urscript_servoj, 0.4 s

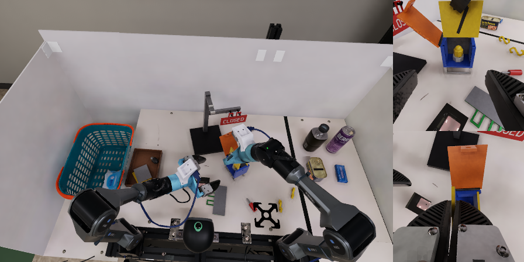R joints 34 78 -65 -2 52 9, 292 -90 186, 43 27 -86, 48 -88 -3, 5. L joints -36 81 -20 39 -39 -22, 246 6 118, 48 -80 -35, -86 -52 1, 96. Camera -142 44 952, 57 2 -82, 6 -100 1
servoj([0.5990, 1.3554, -1.1415, -0.0382, 0.9098, 0.1603]) # right
rq_move(243) # right
servoj([-0.6286, 1.4198, -0.3567, 0.6721, -0.6856, -0.3922]) # left
rq_move(1) # left

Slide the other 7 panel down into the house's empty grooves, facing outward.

servoj([0.6086, 1.3565, -1.0820, -0.0709, 0.8315, 0.1554]) # right
rq_move(255) # right
servoj([-0.6287, 1.4200, -0.3563, 0.6716, -0.6859, -0.3903]) # left
rq_move(0) # left
